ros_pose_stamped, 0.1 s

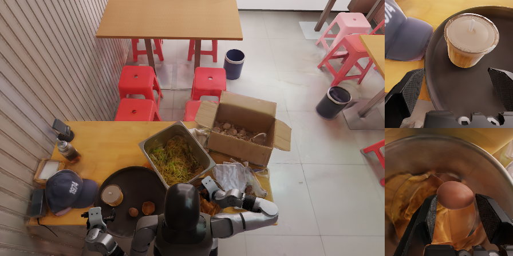R 197 -97 86, 47 36 -80, 61 -79 0, 47. L 97 370 96, 78 13 -61, 17 -98 1, 81. Camera -151 -12 1193, 54 -1 -84, 0 -100 2
right_pose: {position: {x: 0.1967, y: -0.0969, z: 0.0863}, orientation: {x: -0.898, y: -0.308, z: -0.299, w: 0.100}}
right_gripper: {position: 0.0467}
left_pose: {position: {x: 0.0973, y: 0.3704, z: 0.0958}, orientation: {x: -0.894, y: -0.080, z: -0.439, w: 0.035}}
left_gripper: {position: 0.0813}

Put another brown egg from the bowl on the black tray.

right_pose: {position: {x: 0.1994, y: -0.0986, z: 0.0872}, orientation: {x: -0.898, y: -0.305, z: -0.302, w: 0.095}}
right_gripper: {position: 0.0428}
left_pose: {position: {x: 0.0974, y: 0.3704, z: 0.0959}, orientation: {x: -0.894, y: -0.079, z: -0.439, w: 0.035}}
left_gripper: {position: 0.0822}
